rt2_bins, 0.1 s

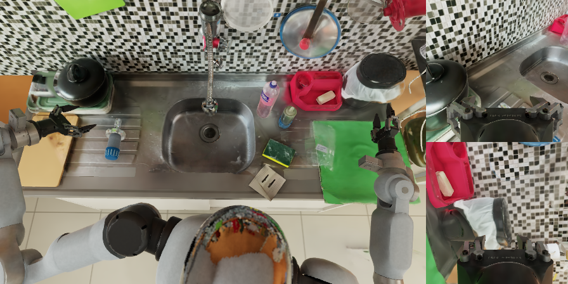R 615 -399 308, 98 9 -15, 16 -6 99, 59. L 296 597 280, 73 -37 -58, -46 -89 0, 102. Camera 26 38 1139, 34 11 -94, 30 -95 0

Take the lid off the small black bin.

0 130 128 128 127 127 128 116 128 128 128 128 128 128 0
